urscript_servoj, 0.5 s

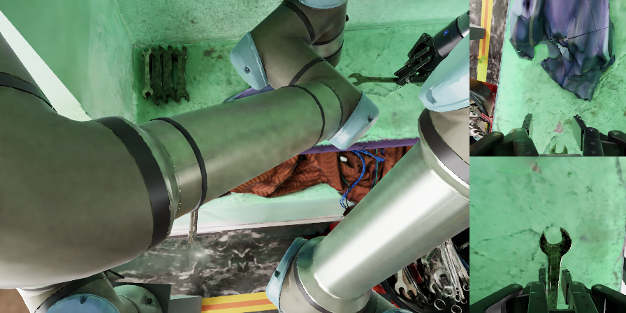R joints 54 -67 99 -112 -72 -123, 569 -374 85, 3 36 -93, -100 7 0, 21. L joints 41 -71 104 -139 -92 22, 512 -164 133, 15 -22 -96, 93 35 7, 50. Camera 73 1 759, 38 3 -93, 4 -100 -1
servoj([0.9443, -1.1622, 1.7306, -1.9513, -1.2605, -2.1385]) # right
rq_move(194) # right
servoj([0.7236, -1.2393, 1.8098, -2.4178, -1.6124, 0.3819]) # left
rq_move(110) # left

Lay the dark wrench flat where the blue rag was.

servoj([0.7882, -1.1382, 1.8712, -2.3659, -1.1372, -1.4416]) # right
rq_move(255) # right
servoj([0.7807, -1.5971, 2.2440, -2.5505, -1.5787, 0.0316]) # left
